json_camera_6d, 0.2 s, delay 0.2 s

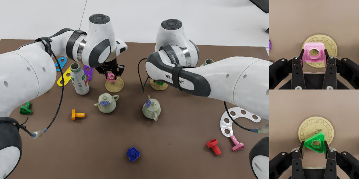R 123 -48 862, 0 49 87, 100 7 -4, 46. L -116 -64 865, 0 50 87, 99 13 -7, 42. Camera 762, 0 -51 -86
{"right": {"position": [0.123, -0.048, 0.862], "rotation": [0.079, -0.869, 0.489, 0.997, 0.068, -0.040], "gripper": 0.046}, "left": {"position": [-0.116, -0.064, 0.865], "rotation": [0.146, -0.858, 0.493, 0.989, 0.128, -0.070], "gripper": 0.042}}

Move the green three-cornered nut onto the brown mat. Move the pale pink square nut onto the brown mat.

{"right": {"position": [0.195, 0.028, 0.775], "rotation": [0.077, -0.859, 0.506, 0.997, 0.066, -0.040], "gripper": 0.005}, "left": {"position": [-0.163, -0.131, 0.898], "rotation": [0.140, -0.852, 0.505, 0.990, 0.121, -0.070], "gripper": 0.002}}
